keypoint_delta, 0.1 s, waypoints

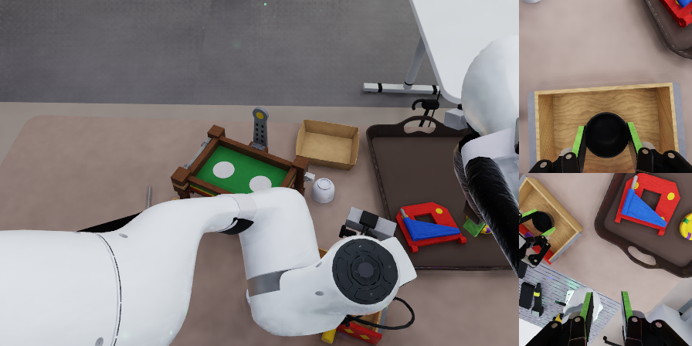R 343 522 324, -4 99 -11, 88 9 47, 38. L 156 707 300, 14 93 34, 93 0 -37, 51. Camera 743, 0 78 63, 100 0 0

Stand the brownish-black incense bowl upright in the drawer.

R499500500505500502497499498 L501505501463500515537500486
